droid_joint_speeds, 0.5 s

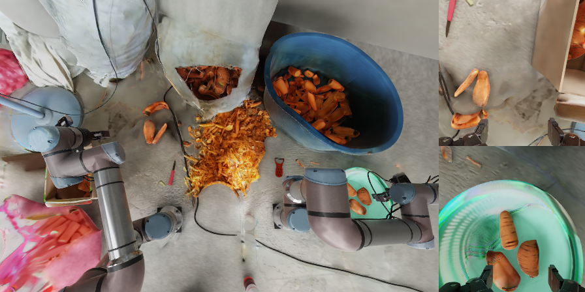R joints -3 -98 116 -107 -90 68, 111 -746 208, 0 1 -100, 33 -94 -1, 71. L joints 106 -105 106 -107 -92 8, 399 572 353, 29 3 -96, -15 99 -1, 75. Camera 143 62 1234, 22 -2 -98, -3 -100 2

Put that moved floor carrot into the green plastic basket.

[0.00, 0.00, 0.00, -0.01, 0.00, 0.00, 0.20, 0.00, 0.00, 0.00, 0.00, 0.00, 0.00, 0.15]
